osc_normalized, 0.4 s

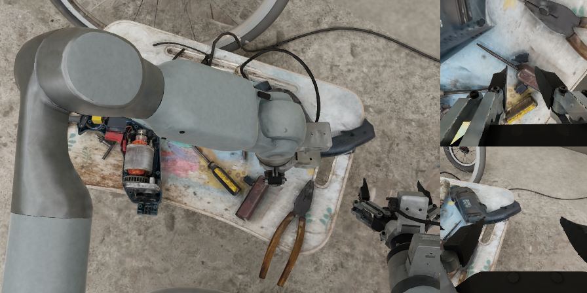R 421 -205 178, 81 14 -57, 17 -99 0, 92. L 418 -3 51, 1 -7 -100, -96 -26 1, 33. Camera 115 31 1223, 27 7 -96, 24 -97 0

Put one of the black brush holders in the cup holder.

[0.000, 0.000, 0.000, 0.000, 0.000, 0.000, -1.00, -0.001, -0.025, -0.034, 0.001, -0.005, 0.002, 0.27]
